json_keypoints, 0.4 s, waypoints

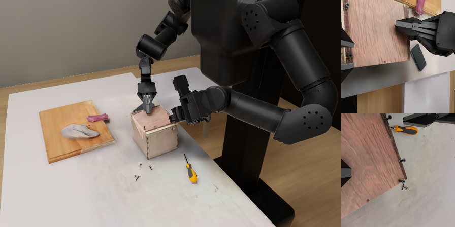R 237 -145 165, 23 60 -76, 93 -36 0, 0. L 176 -5 186, -4 -74 -67, -100 4 1, 23. Camera 597 752 749, -39 -75 -53, -89 47 0
{"right": {"points": [209.4, -217.0, 256.5, 227.8, -141.1, 164.8, 246.5, -148.3, 164.8]}, "left": {"points": [180.7, 84.2, 266.3, 154.7, -4.3, 186.5, 198.0, -6.0, 186.0]}}

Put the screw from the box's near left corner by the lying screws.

{"right": {"points": [209.5, -216.7, 254.0, 228.0, -140.9, 162.3, 246.6, -148.1, 162.3]}, "left": {"points": [180.4, 76.2, 259.1, 154.6, -12.0, 178.9, 198.3, -13.7, 178.6]}}
